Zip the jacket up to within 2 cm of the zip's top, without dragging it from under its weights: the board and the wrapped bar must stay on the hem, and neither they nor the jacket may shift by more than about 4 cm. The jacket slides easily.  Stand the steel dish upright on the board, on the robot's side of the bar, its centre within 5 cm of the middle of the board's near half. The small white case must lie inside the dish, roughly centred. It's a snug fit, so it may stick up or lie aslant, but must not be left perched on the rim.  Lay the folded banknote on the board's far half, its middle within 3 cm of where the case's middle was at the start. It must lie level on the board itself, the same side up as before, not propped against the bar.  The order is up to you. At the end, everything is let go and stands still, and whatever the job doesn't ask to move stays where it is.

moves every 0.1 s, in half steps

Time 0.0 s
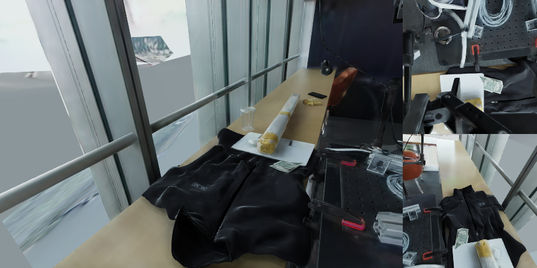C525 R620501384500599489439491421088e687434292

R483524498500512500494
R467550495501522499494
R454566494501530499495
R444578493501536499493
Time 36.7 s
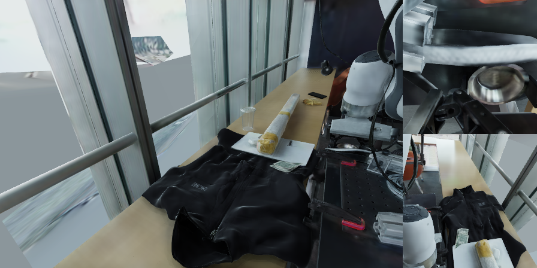C525 R626601408518595525418501557069e605443348

R485408511
R478392504
R480420490498496506490
R483456480495496506490
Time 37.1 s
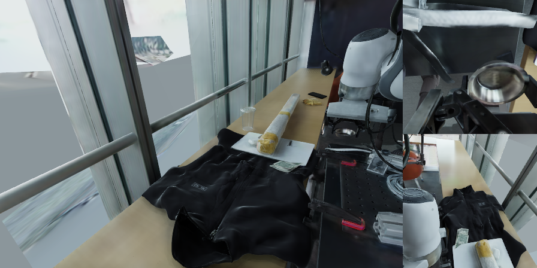C525 R623587411519594527418500558069e614433338

R493484481495496506490
R502494494
R504494504
R503494508
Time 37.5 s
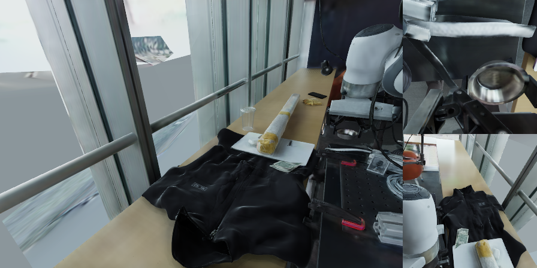C525 R623587408518595524418500558069e618430337

R502494510
R499496507
R498498506
R496498504
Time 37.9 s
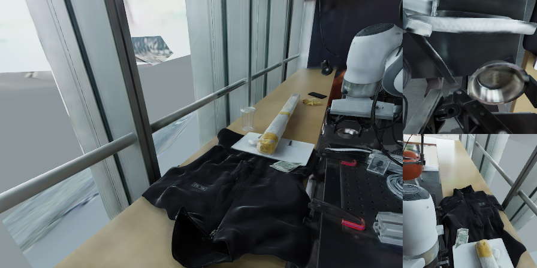C525 R624586409518595525418501557069e619430337

R496498504
R496498504
R497498503
hold
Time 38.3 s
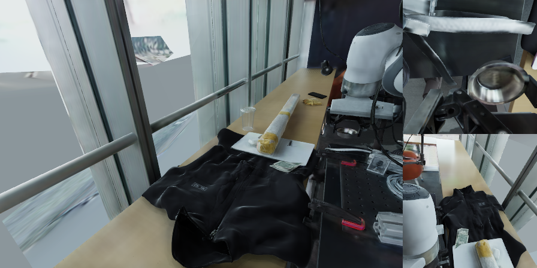C525 R623586409517595525417500556069e619430337

hold
hold
hold
R472500510501488499490
R445498520501476499490
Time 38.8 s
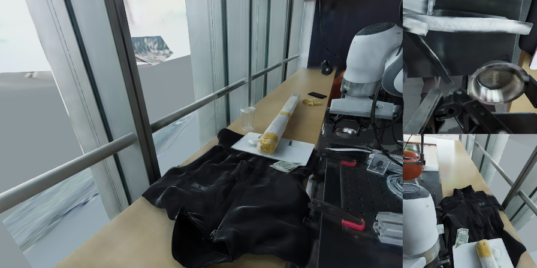C525 R621586409516595526416499554069e618430337

R429498525501470499490
R417500533500466497490
R416500538500464497490
R426500538500466497490
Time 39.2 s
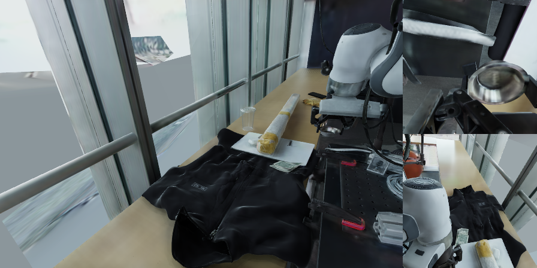C525 R608585413510595529408498539069e617431338

R426502538498464496490
R424506537498462496490
R434508532498466496490
R434520532500466494490
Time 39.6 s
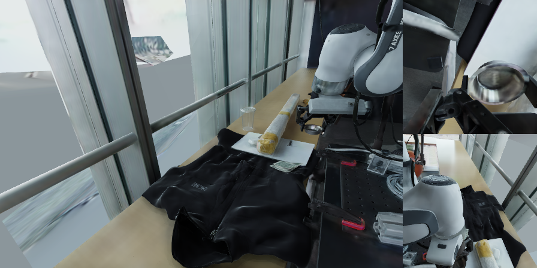C525 R596584418504595531402497521069e616432341

R432534531498464493490
R449564524498474493490
R469586520498484493490
R485598514500492494490
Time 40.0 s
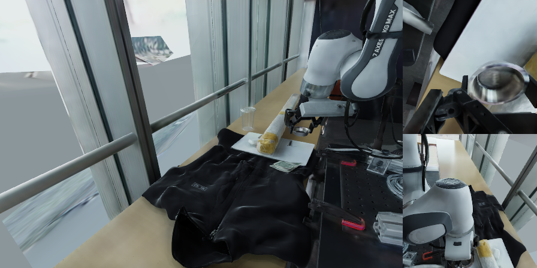C525 R587588421500595531400498508069e613436346

R492598509500496494490
R496578504
R497568503
R496560502
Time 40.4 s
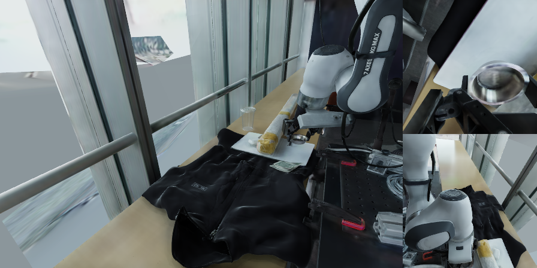C525 R587597422501595532400500504069e605443350

R497556500499506499490
R499554499497508500490
R498550496497508500490
R500550494497508500490
